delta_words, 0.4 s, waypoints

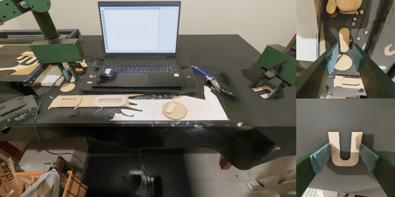R 453 365 413, -1 100 1, -28 -1 96, 58. L -331 353 495, 0 100 1, 100 0 9, 29. Base. Head -3 44. Camera 377, -1 70 71, 100 1 0

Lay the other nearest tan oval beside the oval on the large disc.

R right 0 close 9 L left 1 down 12 near 3 tipaway 0 close 4 B500500500
